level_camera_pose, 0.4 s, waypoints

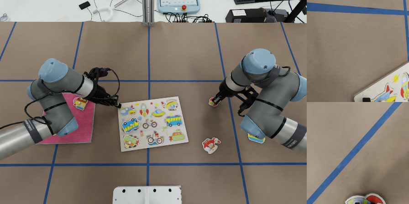R 310 674 263, 0 100 0, -75 0 -66, 19. L -155 671 231, 52 85 -8, 84 -52 -13, 0. Camera 692, 1 94 35, 100 -1 0
R578668316500600500425500434019 L461668308552585492584448487000

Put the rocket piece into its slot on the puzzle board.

R577665316501600500424500435000 L461667308552585492584448487000
